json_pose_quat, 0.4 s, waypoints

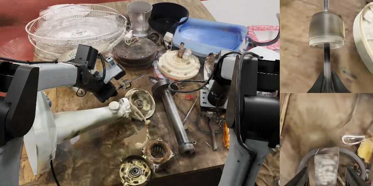R 388 -319 29, 15 -3 -99, -18 -98 0, 43. L 481 17 46, 37 -50 -78, -81 -58 -1, 8. Camera -99 -53 681, 67 -3 -74, -4 -100 0
{"right": {"position": [0.388, -0.319, 0.029], "rotation": [0.007, 0.993, -0.089, 0.074], "gripper": 0.043}, "left": {"position": [0.481, 0.017, 0.046], "rotation": [0.146, 0.838, -0.434, 0.298], "gripper": 0.008}}

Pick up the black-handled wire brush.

{"right": {"position": [0.388, -0.319, 0.018], "rotation": [0.005, 0.993, -0.089, 0.078]}, "left": {"position": [0.479, 0.018, 0.021], "rotation": [0.150, 0.843, -0.433, 0.280], "gripper": 0.022}}
